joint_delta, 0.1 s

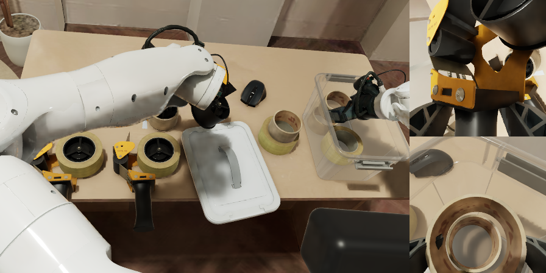R joints 4 -53 -49 -47 95 10 28, 649 -313 109, 56 29 -78, 59 -80 12, 83. L joints -9 -41 15 -106 8 41 -47, 566 158 250, 71 1 -71, -66 37 -65, 45. Camera -33 203 853, 57 -14 -81, 0 -99 17

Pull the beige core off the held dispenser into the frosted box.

R480486505526506494505459 L500500500500500500500455
